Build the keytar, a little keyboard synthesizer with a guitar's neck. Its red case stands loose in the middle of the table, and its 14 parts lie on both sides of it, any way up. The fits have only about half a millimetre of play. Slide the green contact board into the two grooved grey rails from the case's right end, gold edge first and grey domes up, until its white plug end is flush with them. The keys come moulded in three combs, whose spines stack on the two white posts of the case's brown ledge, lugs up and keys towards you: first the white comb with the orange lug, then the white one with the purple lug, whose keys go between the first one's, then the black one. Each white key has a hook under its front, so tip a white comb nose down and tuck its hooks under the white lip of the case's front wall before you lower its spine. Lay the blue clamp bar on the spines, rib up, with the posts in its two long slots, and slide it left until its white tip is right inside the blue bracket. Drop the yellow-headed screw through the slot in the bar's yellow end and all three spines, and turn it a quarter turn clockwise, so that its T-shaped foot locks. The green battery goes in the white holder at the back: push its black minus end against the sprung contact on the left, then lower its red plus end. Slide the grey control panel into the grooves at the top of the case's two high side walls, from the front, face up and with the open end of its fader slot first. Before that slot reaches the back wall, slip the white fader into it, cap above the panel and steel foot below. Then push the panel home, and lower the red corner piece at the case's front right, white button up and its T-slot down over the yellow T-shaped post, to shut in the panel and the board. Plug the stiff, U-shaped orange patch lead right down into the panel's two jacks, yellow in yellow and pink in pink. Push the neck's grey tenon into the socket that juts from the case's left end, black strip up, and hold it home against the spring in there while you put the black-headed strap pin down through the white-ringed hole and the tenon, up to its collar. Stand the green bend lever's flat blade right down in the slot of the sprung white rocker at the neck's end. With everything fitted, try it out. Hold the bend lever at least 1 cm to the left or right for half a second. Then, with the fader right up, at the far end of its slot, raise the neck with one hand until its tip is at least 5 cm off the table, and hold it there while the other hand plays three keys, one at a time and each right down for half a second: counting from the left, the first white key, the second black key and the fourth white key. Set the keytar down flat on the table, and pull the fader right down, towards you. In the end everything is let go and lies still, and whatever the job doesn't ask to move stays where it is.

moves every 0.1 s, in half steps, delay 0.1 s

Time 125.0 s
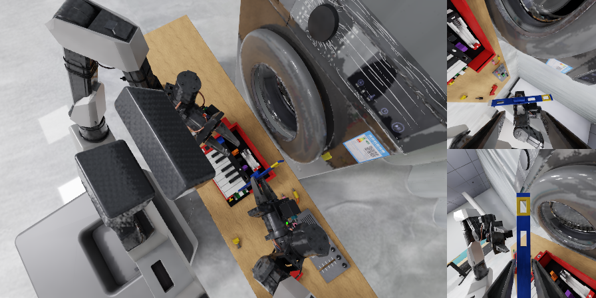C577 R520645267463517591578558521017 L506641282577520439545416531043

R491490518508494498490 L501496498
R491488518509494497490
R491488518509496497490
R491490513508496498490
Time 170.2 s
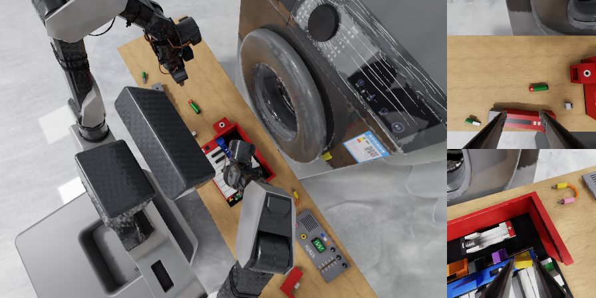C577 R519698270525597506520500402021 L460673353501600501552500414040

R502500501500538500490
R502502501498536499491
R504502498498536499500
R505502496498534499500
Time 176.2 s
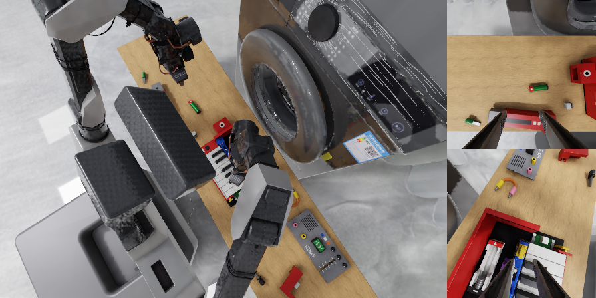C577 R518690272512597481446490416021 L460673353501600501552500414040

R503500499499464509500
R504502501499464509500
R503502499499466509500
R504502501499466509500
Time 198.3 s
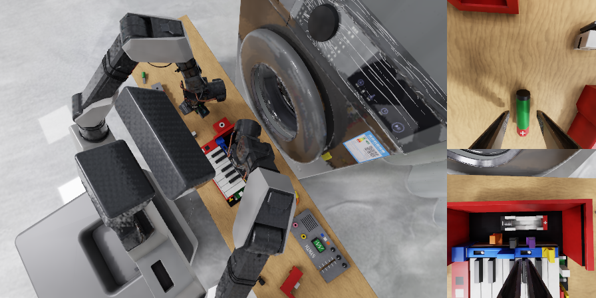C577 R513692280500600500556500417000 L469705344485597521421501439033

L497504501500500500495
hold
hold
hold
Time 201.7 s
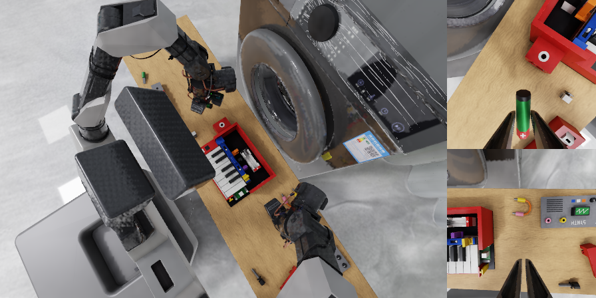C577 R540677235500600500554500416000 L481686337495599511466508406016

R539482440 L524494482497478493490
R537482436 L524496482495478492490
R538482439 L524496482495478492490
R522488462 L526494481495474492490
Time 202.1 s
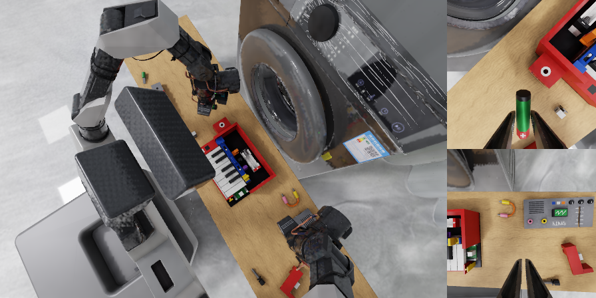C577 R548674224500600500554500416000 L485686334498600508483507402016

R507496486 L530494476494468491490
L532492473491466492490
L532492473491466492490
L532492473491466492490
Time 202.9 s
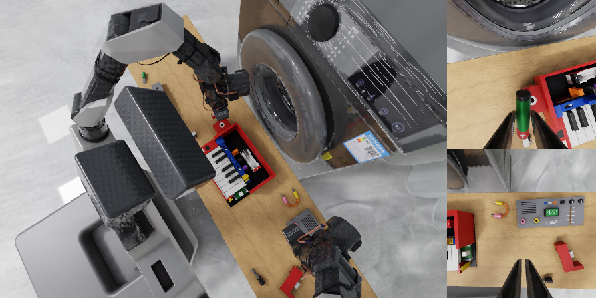C577 R550673220500600500552500415000 L497684325508600497538494408016

L525494476492476497490
L520494480492480497490
L512496486496490499490
L509496487497492498490
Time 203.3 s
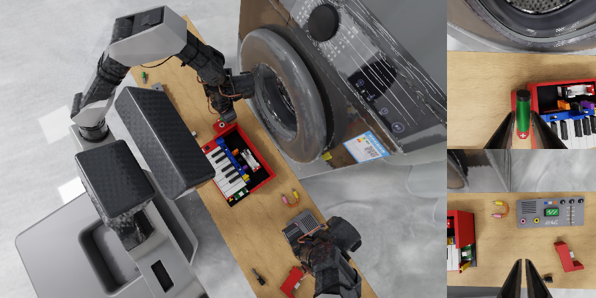C577 R550673220500600500553500415000 L500683322510599493551489415016

L512496486497488498490
L513496484494486498490
L513496484494486498490
L513494484494488498490
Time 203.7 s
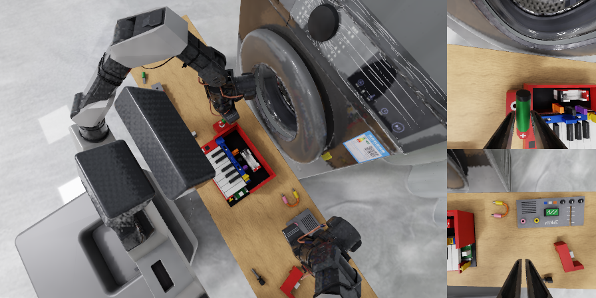C577 R550673220500600500553500415000 L502683320511599491559486421016

L509494489497494498490
L506496494
L502498497
L501498496
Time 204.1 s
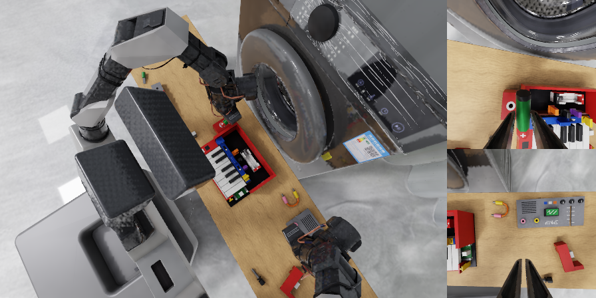C577 R550673220500600500553500415000 L503682319512599490561484423016

L501496496
L502496497
L502498497
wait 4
L509498489496484499490
L520496480490470501490
L527492473487468498490
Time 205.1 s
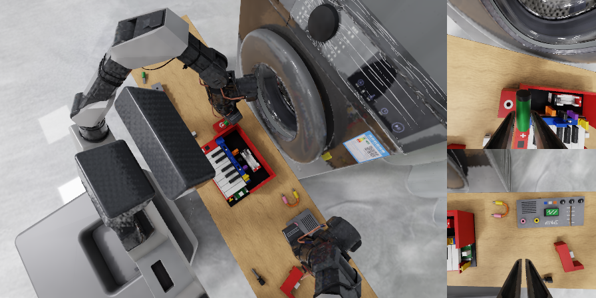C577 R550673220500600500553500415000 L504682318513598489568483429016

L526494471486466500490
L524494470486466500490
L524494470486468500490
L524494470484468502490
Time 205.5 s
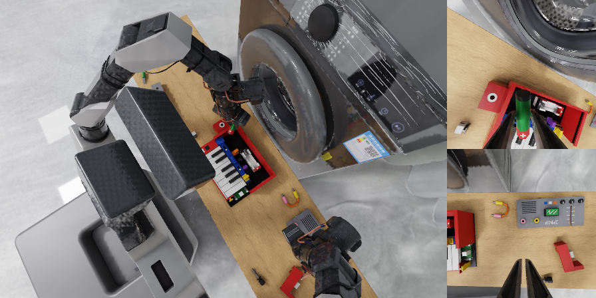C577 R550673220500600500553500415000 L509680311517597482585476453016

L524494470484466502490
L524494470484466502490
L524494468483468503490
L525492469483468503490
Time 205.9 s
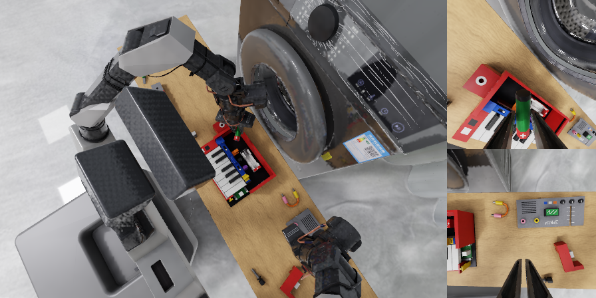C577 R550673220500600500553500415000 L514679306521595476595474480016

L524494470483468503490
L522494469482470505490
L522492469482470505490
L521492468482468505490
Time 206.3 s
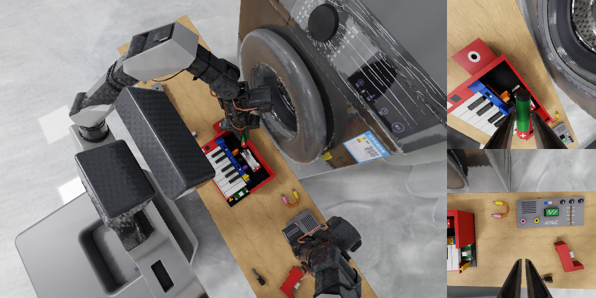C577 R550673220500600500553500415000 L518678300524592469597477506016

L519492467481468507490
L522492467481470507490
L521492468481470507490
L519492467480470509490
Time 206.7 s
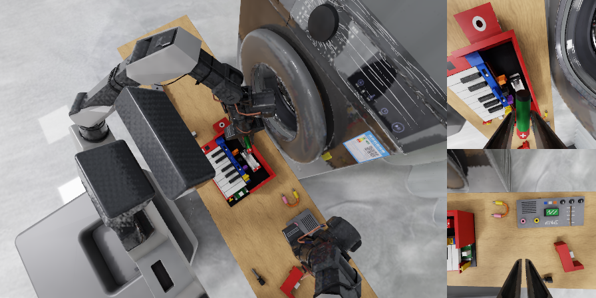C577 R550673220500600500553500415000 L521676293526589463594486532016

L519490467480472509490
L521500468480472509490
L519512467482470510490
L511532479490484505490
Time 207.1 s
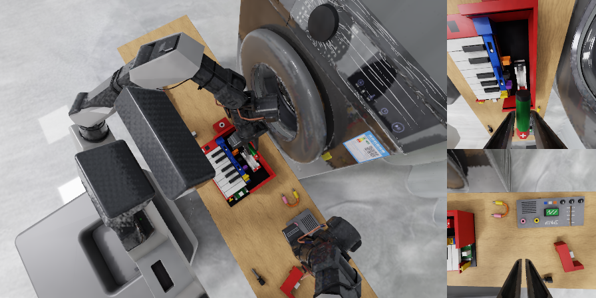C577 R550673220500600500553500415000 L525676288529586457584499554016

L503540488
L498540499499500502490
L499532502
L502526504
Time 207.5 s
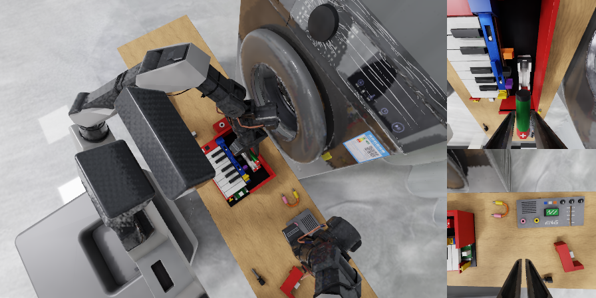C577 R550673220500600500553500415000 L526683285529585455584501555016

L502520504
L501518503
L501518503
L501518503500498500490
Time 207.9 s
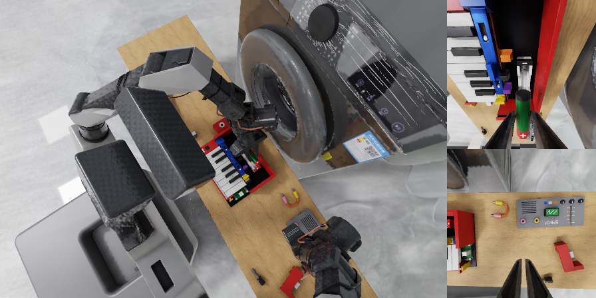C577 R550673220500600500553500415000 L526685285529585455584500555016

L501518503
L501512503
L501506506
L501502506
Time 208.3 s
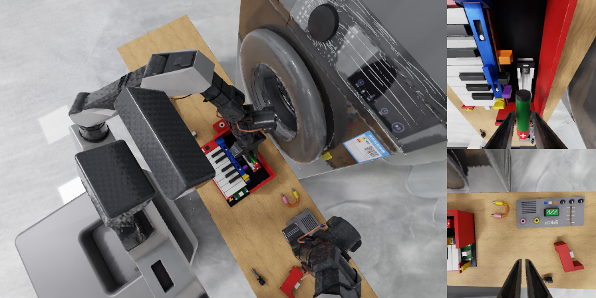C577 R550673220500600500553500415000 L526688285529585455584500555016

L501502506
L502502504
L502500504
L502500504
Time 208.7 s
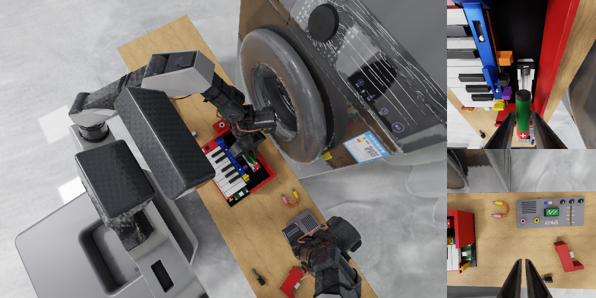C577 R550673220500600500553500415000 L526688285529585456583500555016

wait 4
L502506501
L505512503
L505516503
L505514503502500501490
L504512501
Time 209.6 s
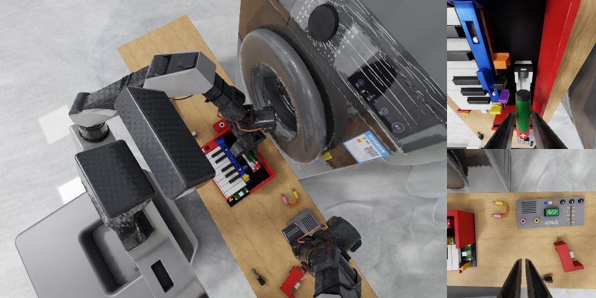C577 R550673220500600500553500415000 L526691286529585456583501556016

L502514501
L499510502
L499506502
hold
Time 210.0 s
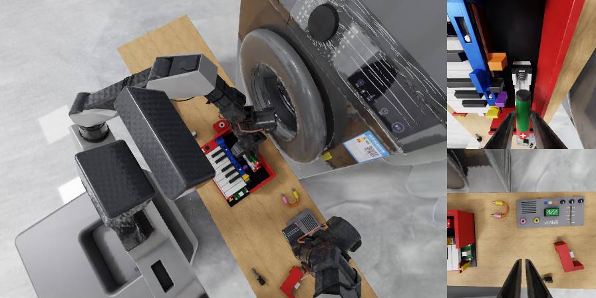C577 R550673220500600500553500415000 L527692286529585456583500556016

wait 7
L500504500
L498508499502498501490
L497512501
L497512501
L497512501
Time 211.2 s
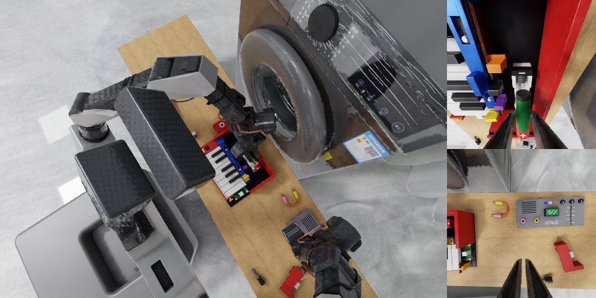C577 R550673220500600500553500415000 L527694286529585457583500556016

L500510500
L500512500
L500512500
L499512502
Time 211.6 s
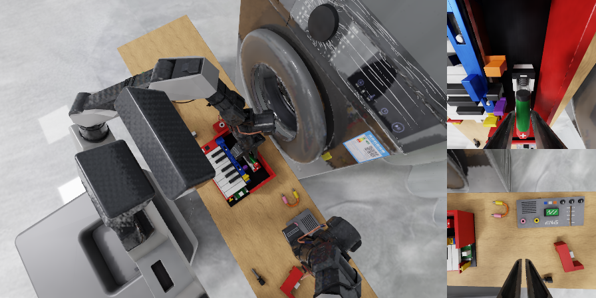C577 R550673220500600500553500415000 L527696285529585457583500556016

L499510502
L499512502
L499512502
L499514502
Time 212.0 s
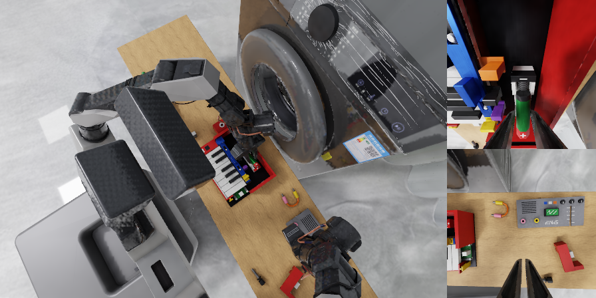C577 R550673220500600500553500415000 L527697286529585457583500556016

L499512502
L498508506
L496502509
L495500511
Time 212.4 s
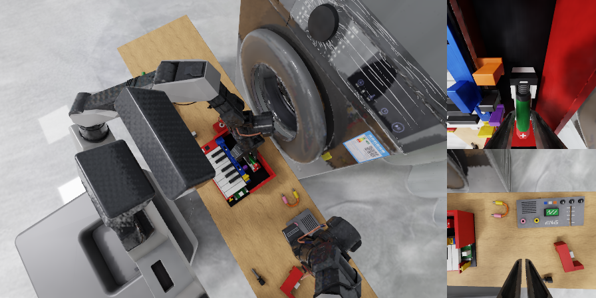C577 R550673220500600500553500415000 L527698285530585456583500556016

L495502511
L495502511
L496502509
L497502508
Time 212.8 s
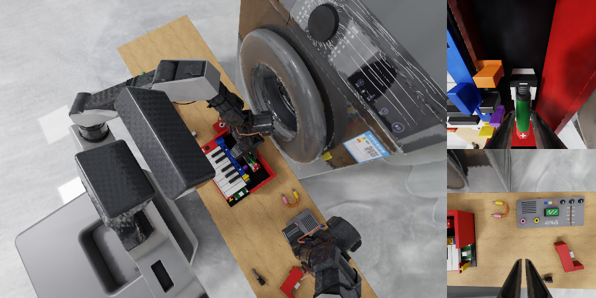C577 R550673220500600500553500415000 L526698286530585456583500556016

L497502508
L497502508
L497502508
L498502506
L499502504
hold
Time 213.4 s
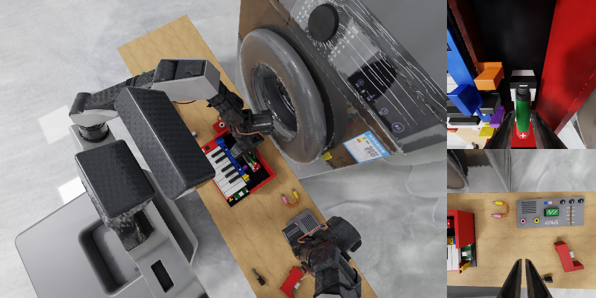C577 R550673220500600500553500415000 L526698286530585456583500556016

hold
L499504502505500503490
L496506499509500508490
L498506496511500509490
L497506498511500509490
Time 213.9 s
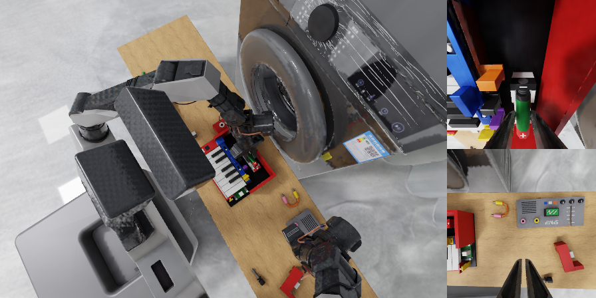C577 R550673220500600500553500415000 L526699287527587459583501556016

L497506498511500509490
L498506499513502509490
L497508498515502510490
L498508499513500509490
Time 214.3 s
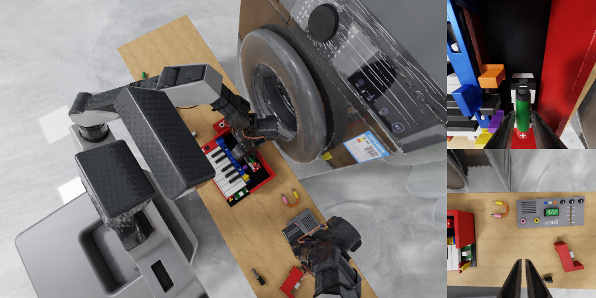C577 R550673220500600500553500415000 L526700287521592467583501556016

L499508497512500510490
L499510497512500510490
L497512498515500510490
L499512497513500509490
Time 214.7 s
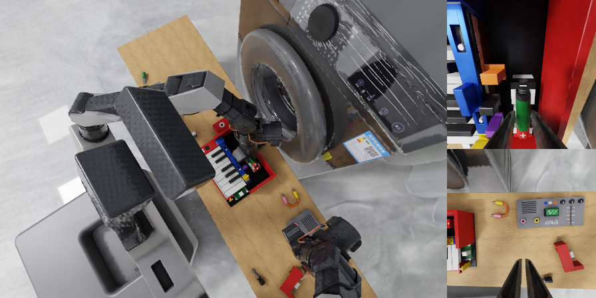C577 R550673220500600500553500415000 L526701287516596475583501556016

L498510496508500505490
L498508496
hold
L498502496
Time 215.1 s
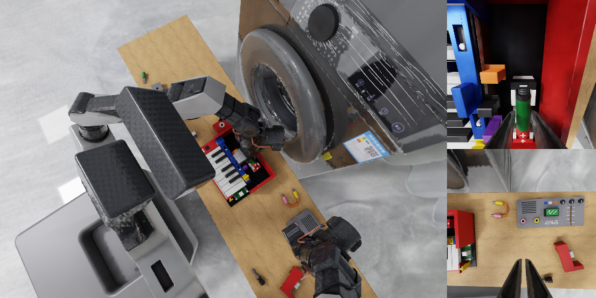C577 R550673220500600500553500415000 L526702287514597479582501557016

L497504498
hold
hold
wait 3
L499502497499500502514
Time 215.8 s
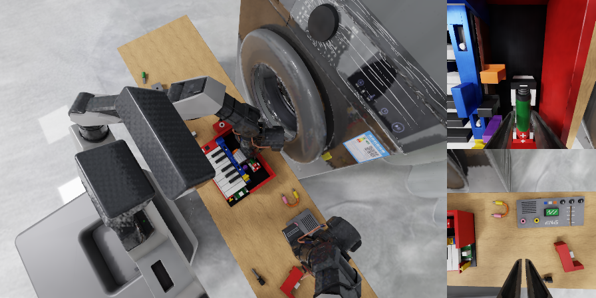C577 R550673220500600500553500415000 L526702287514597479582500557016

L498502499499500502508
L498502499500502500505
L502496497
L501496496
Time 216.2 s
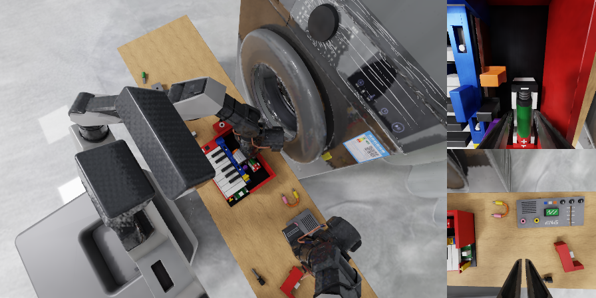C577 R550673220500600500553500415000 L525702287513597480582501557024

L501496496
L501492498
L500486500
L501478503
L501470503
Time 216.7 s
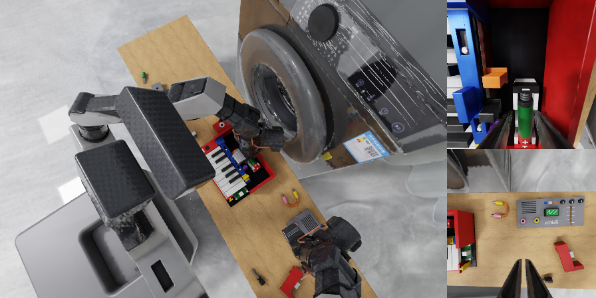C577 R550673220500600500553500415000 L525702287512597480583502556024

L500450507
L498436511
L500452507
L503476502
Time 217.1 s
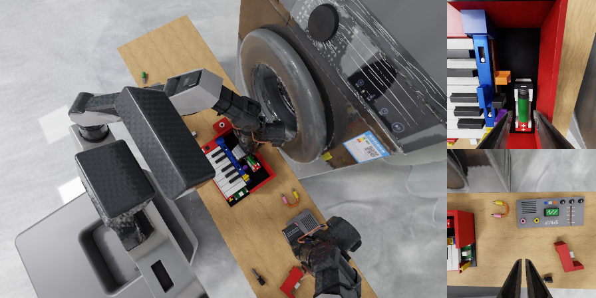C577 R550673220500600500553500415000 L524694289513597480582501557024

L499494497
L501498496
L501498496
L501498496
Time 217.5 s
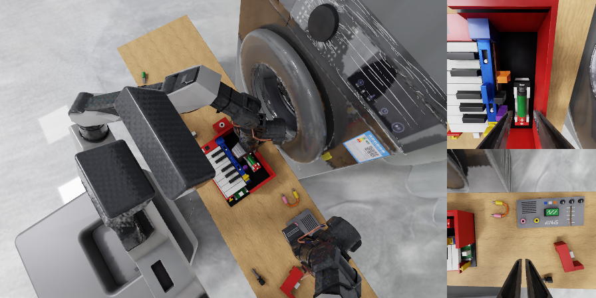C577 R550673220500600500553500415000 L524693290513597480582501557024

L502496497
L502496497
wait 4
R528512494502500497520
R552526486503500495520
R561532480502502497514
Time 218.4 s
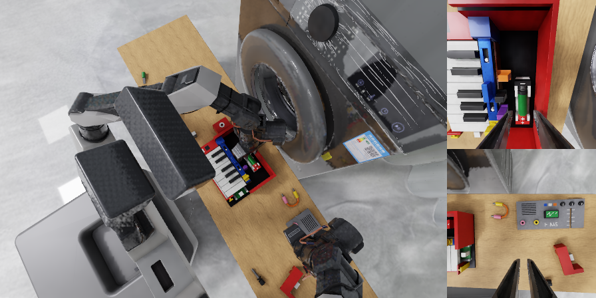C577 R554675220502600502554501416018 L524693289513597480583501556024

R561534480501500498540
R567536482501500496539
R561534483501500496525
R560534482502500497506
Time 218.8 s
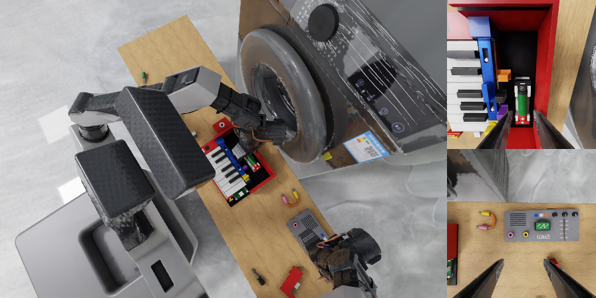C577 R566681216504600503555500416057 L524693289513597480583501556024

R560534482502500497500
R557532482502500497500
R537524488
R528522490
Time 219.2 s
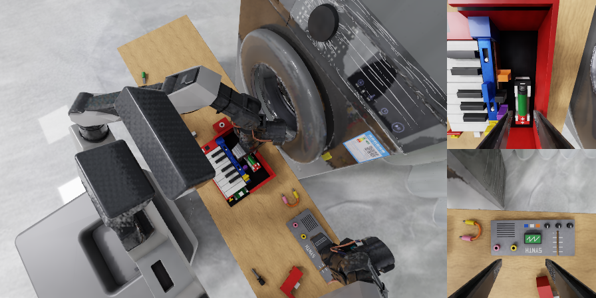C577 R575686214506600505556501417057 L524693289513597480583501556024

R523524494501500498500
R523524494
R516520494
R515516495
